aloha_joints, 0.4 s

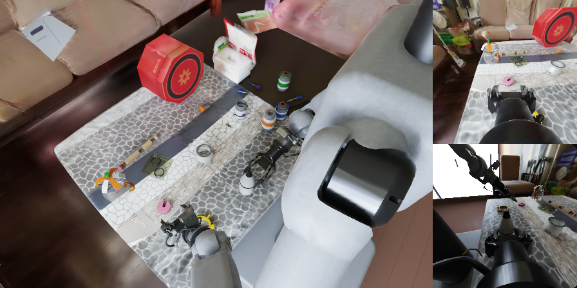R joints -56 42 -36 88 16 12 -19, 236 -10 54, 18 83 -53, 98 -21 0, 56. L joints 69 -36 22 -96 -52 -6 -25, 379 253 52, 75 -16 -64, -20 -98 1, 75. Camera 28 449 992, 36 -46 -82, -79 -62 0
[1.198, -0.633, 0.380, -1.678, -0.911, -0.107, -0.437, 0.86, -0.975, 0.730, -0.634, 1.543, 0.274, 0.208, -0.325, 0.64]

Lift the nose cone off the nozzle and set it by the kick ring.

[1.199, -0.634, 0.377, -1.677, -0.909, -0.109, -0.435, 0.84, -0.976, 0.694, -0.628, 1.608, 0.287, 0.177, -0.321, 0.17]
